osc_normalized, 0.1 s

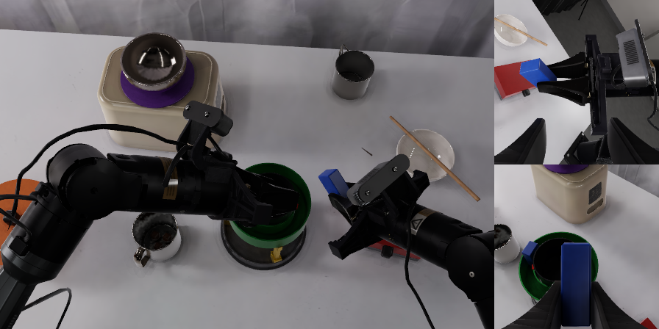R 288 -110 311, 54 56 -63, 69 -72 -4, 19. L 241 -10 420, 21 -82 -53, -56 -54 63, 44. Camera 5 6 981, 43 3 -90, 7 -100 0

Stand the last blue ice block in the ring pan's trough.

[-0.033, 0.003, 0.040, 0.009, -0.048, 0.027, 1.00, 0.003, -0.039, -0.007, -0.010, 0.007, 0.005, 0.10]
